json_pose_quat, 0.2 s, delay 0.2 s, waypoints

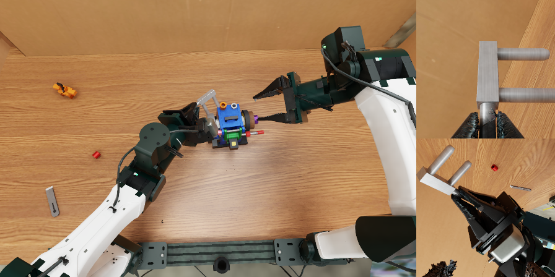R 317 -89 317, 7 82 -57, -94 -14 -31, 41. L 362 65 241, 86 -46 -21, -41 -40 -82, 10. Camera 62 39 785, 37 -2 -93, -3 -100 1
{"right": {"position": [0.317, -0.089, 0.317], "rotation": [0.398, -0.714, 0.522, 0.243], "gripper": 0.041}, "left": {"position": [0.362, 0.065, 0.241], "rotation": [0.156, -0.573, 0.524, -0.610], "gripper": 0.010}}

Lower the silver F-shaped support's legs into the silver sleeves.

{"right": {"position": [0.316, -0.089, 0.317], "rotation": [0.397, -0.715, 0.522, 0.241], "gripper": 0.042}, "left": {"position": [0.346, 0.045, 0.250], "rotation": [0.193, -0.472, 0.591, -0.625], "gripper": 0.000}}
